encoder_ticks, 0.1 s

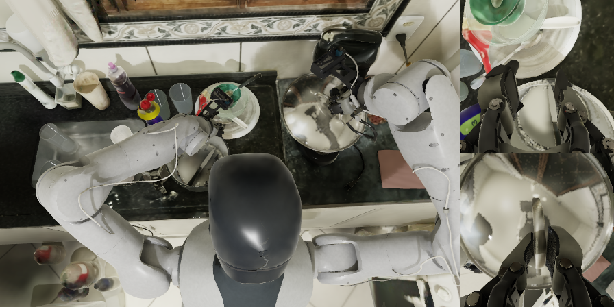R joints 98 -51 -50 -86 53 -5 87, 370 -237 457, 45 22 -87, 57 -82 9, 13. L joints 112 64 -129 -114 -43 11 -24, 461 60 189, 53 -32 -78, -67 -73 -15, 36. Camera 1 28 1105, 35 -1 -94, -4 -100 -1
3163,1463,1484,1067,2652,1991,3039,13,3320,2778,584,746,1555,2177,1780,36

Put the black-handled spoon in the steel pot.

3163,1463,1484,1067,2652,1991,3039,0,3358,2827,576,794,1601,2162,1814,36
